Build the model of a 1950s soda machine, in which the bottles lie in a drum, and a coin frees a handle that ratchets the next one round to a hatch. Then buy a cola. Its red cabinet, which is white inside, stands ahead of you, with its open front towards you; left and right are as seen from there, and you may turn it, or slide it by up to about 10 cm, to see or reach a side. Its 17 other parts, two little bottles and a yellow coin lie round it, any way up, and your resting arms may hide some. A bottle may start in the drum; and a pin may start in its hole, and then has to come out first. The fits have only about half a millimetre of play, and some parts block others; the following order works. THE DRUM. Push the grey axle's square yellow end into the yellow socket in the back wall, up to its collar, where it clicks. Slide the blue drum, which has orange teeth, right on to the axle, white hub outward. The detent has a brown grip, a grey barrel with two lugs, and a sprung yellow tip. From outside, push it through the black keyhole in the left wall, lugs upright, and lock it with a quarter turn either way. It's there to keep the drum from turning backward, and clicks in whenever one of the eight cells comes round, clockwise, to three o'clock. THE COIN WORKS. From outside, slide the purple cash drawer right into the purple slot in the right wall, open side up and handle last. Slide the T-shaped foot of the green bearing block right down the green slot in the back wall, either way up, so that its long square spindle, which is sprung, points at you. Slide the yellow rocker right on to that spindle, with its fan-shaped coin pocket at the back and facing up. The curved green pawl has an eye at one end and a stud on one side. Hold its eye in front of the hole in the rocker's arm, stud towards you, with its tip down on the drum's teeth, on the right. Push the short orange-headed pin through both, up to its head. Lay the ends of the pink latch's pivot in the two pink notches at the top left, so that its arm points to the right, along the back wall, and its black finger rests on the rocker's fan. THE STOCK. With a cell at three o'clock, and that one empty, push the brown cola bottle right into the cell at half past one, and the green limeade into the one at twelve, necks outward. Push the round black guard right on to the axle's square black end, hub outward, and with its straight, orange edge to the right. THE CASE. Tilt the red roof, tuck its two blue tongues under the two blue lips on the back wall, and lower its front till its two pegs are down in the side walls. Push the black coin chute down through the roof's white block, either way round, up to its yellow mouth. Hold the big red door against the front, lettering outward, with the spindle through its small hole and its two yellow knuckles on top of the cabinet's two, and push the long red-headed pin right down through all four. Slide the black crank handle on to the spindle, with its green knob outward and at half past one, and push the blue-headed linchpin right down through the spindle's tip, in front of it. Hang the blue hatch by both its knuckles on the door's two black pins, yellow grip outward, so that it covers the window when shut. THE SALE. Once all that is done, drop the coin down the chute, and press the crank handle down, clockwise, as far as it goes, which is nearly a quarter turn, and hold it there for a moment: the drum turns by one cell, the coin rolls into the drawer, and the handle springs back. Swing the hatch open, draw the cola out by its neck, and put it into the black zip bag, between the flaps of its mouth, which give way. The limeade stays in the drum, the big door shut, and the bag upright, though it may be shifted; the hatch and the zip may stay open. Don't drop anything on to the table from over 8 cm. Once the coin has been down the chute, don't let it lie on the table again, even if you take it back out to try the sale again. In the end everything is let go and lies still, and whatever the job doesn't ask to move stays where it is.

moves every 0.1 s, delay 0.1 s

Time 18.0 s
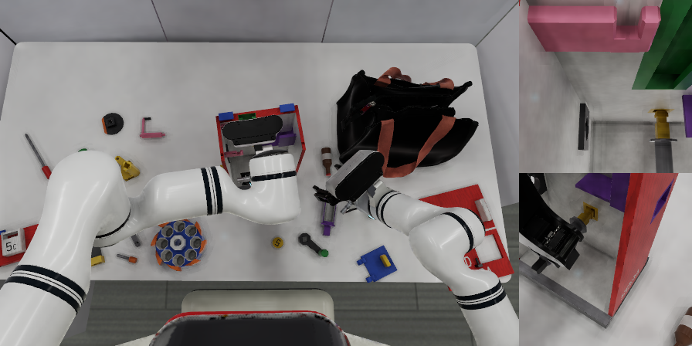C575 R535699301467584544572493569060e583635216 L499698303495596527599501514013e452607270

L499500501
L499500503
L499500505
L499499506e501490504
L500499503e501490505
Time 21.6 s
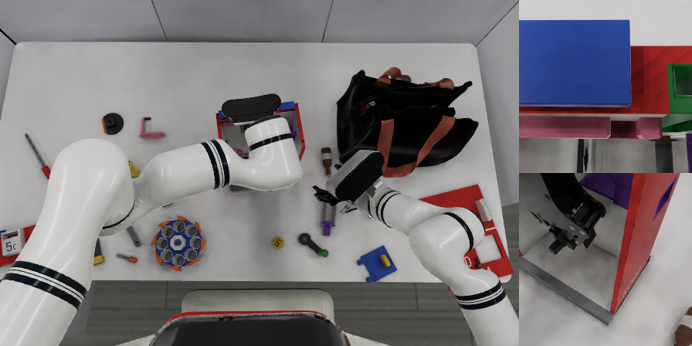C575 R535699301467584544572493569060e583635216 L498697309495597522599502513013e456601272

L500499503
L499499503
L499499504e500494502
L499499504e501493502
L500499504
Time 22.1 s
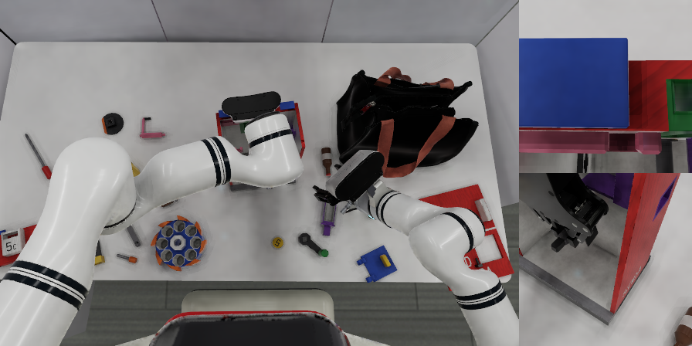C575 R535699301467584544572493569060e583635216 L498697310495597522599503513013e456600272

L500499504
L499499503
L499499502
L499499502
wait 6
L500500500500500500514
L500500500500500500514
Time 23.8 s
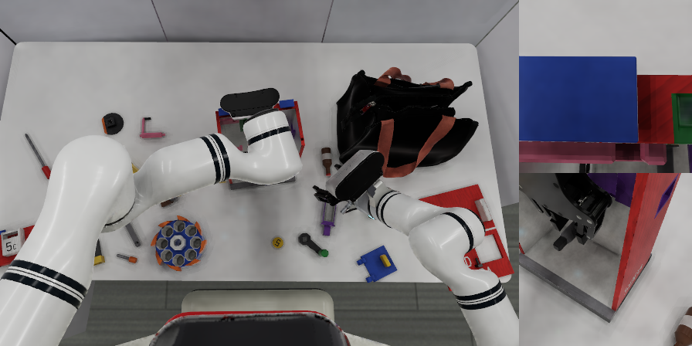C575 R535699301467584544572493569060e583635216 L497697312494597523599503514026e456599273

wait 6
L501491498
L501481496
L500475490498504505500
L498474485496507509500
L498475478493509511500
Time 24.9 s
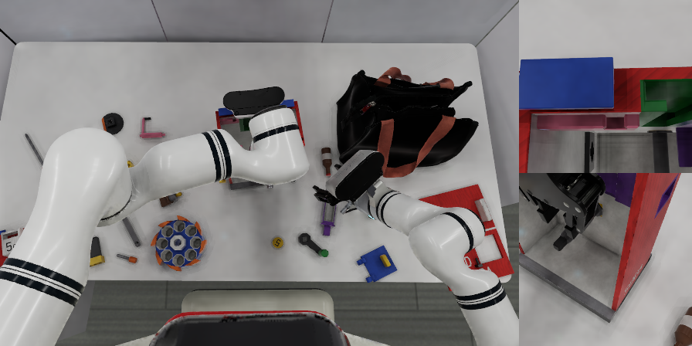C575 R535699301467584544572493569060e583635216 L498690308491598520599507510026e457595273

L495477476492510513500
L488476473492511512500
L483475471491512511500
L476477477491510507500
L475479482493507504500
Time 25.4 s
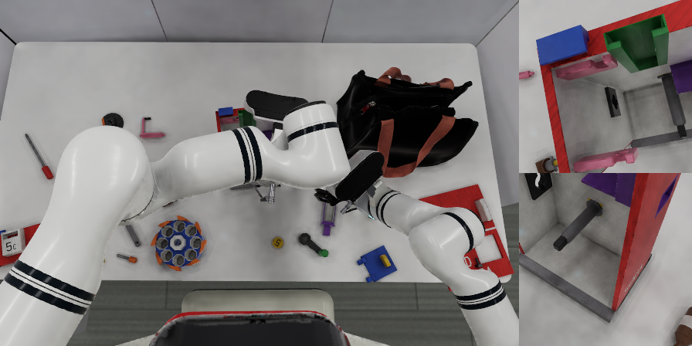C575 R535699301467584544572493569060e583635216 L492679294474596508596526488026e463589273

L479486489495504502500
L476489493497502498500
L470490494497501494500
L462489495497500492500
L473492499498499495500
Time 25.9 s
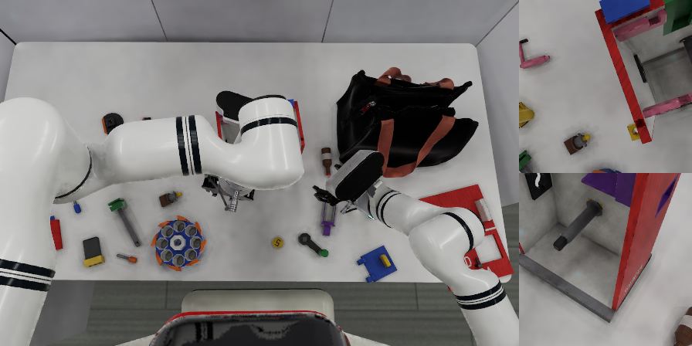C575 R535699301467584544572493569060e583635216 L480672287478598503595522478026e446586277

L474497504500496491500
L471499507502495485500
L464502514504491483500
L470505517506491484500
L481504512504494491500
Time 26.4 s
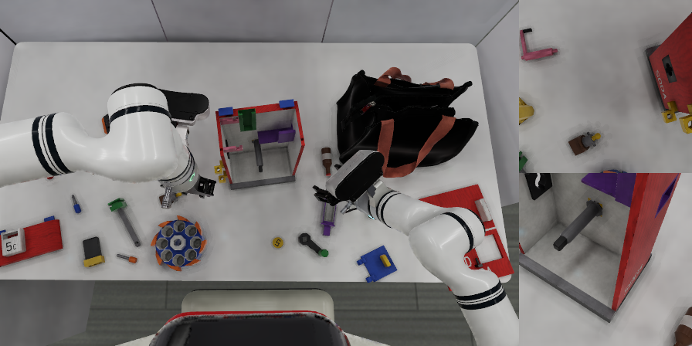C575 R535699301467584544572493569060e583635216 L467671289501600504599499484026e417586274

L486505511503495492500
L492505513505495490500
L488505511504494494500
L492504509503496495500
L494503510503497494500
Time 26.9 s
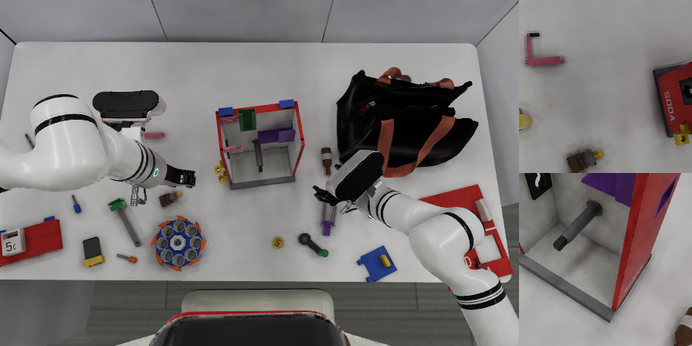C575 R535699301467584544572493569060e583635216 L462673293515598510599485492026e401590265

L493504509503496495500
L494504508503496496500e490510488
L495503507502498497500e491510489
L496503504501499498500
L497502504502498497500
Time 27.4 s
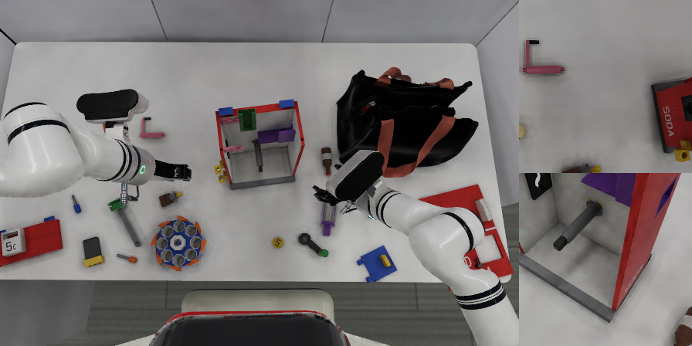C575 R535699301467584544572493569060e583635216 L460675297523596514597477496026e395593259

L497503506502497497500
L496502506502498498500
L497501504
L497500503
L498500502
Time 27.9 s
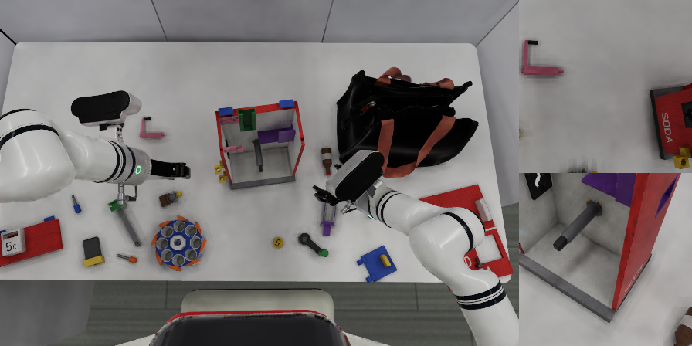C575 R535699301467584544572493569060e583635216 L460676298527595516596473498026e393595256

L498499503
L498499503
L498500502
hold
hold
hold
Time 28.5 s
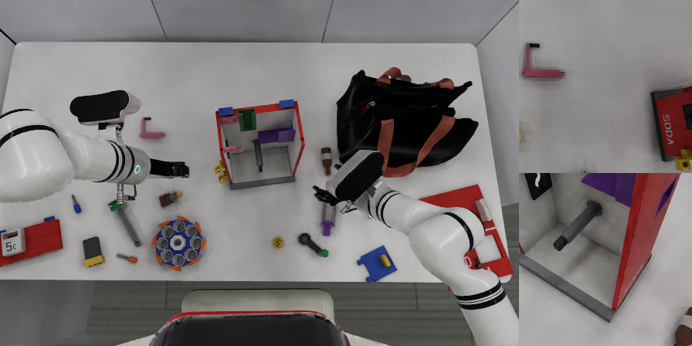C575 R535699301467584544572493569060e583635216 L459676298526595517596474498026e393595256

hold
R487502492499494501500
R473504485498489502500
R471505484498488502500
R472505485499488502493
R470505483499487503493
R472504484499488503495
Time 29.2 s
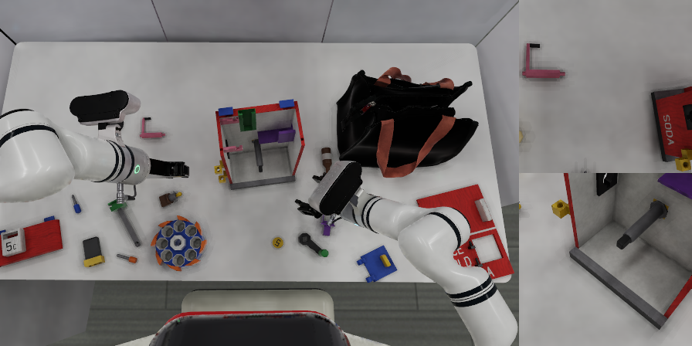C575 R523702294457584534558496581056e583635218 L459676298526595517596474498026e393595256

R471504485500488503495
R469504484500487503500
R470504484499489503500
R471504485500489504495
R468504483500487505500
